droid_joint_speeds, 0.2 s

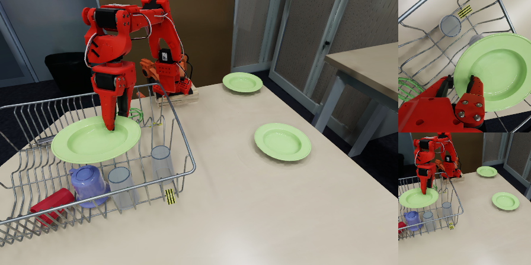R joints 32 16 -25 88 1, 225 -142 136, 18 -10 -98, 81 -54 20, 22. Camera 562 -98 382, -72 22 -66, 28 96 1

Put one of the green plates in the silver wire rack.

[0.48, 0.50, -0.53, 0.02, -0.04, 1.00]
